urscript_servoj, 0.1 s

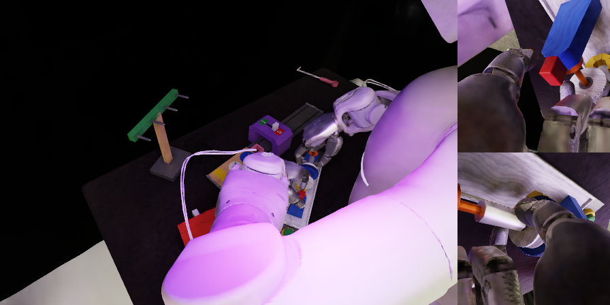R joints 34 -37 31 118 -122 45 -26, 294 19 80, -17 15 -97, -94 -34 11, 15, tips -53 -84 193, -47 -102 193, -28 -77 100, -9 -79 93, 10 -87 83. L joints 85 -74 -26 120 -118 -1 22, 232 145 109, -27 -22 -94, 63 -78 0, 37, tips -52 73 198, -51 120 198, -23 75 103, -3 77 97, 16 85 87. Camera 59 525 703, 52 -42 -75, -63 -78 -1
servoj([0.5872, -0.6451, 0.5327, 2.0643, -2.1323, 0.7905, -0.4514]) # right
rq_move(215) # right
set_thumb([-0.053, -0.084, 0.193]) # right
set_index([-0.047, -0.102, 0.193]) # right
set_middle([-0.028, -0.077, 0.100]) # right
set_ring([-0.009, -0.079, 0.093]) # right
set_little([0.010, -0.087, 0.083]) # right
servoj([1.4840, -1.2847, -0.4600, 2.0896, -2.0661, -0.0152, 0.3867]) # left
rq_move(155) # left
set_thumb([-0.052, 0.073, 0.198]) # left
set_index([-0.051, 0.120, 0.198]) # left
set_middle([-0.023, 0.075, 0.103]) # left
set_ring([-0.003, 0.077, 0.097]) # left
set_little([0.016, 0.085, 0.087]) # left

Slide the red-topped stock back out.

rq_move(255) # right
servoj([1.4840, -1.2953, -0.4628, 2.0902, -2.0730, -0.0214, 0.3918]) # left
rq_move(154) # left
